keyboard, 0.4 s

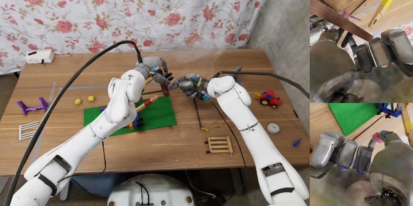R 70 729 579, -84 53 -5, -33 -60 -73, 11, tips -39 -155 235, -39 -176 238, -19 -147 138, 2 -149 134, 22 -157 126. L 50 643 560, 34 93 10, -21 -3 98, 23, tips -71 152 225, -71 185 226, -35 155 127, -17 158 124, 2 165 116. Camera 896, 0 83 56, 100 0 0

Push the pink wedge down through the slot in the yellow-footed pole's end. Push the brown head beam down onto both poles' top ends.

R> x11 L> f1 x23
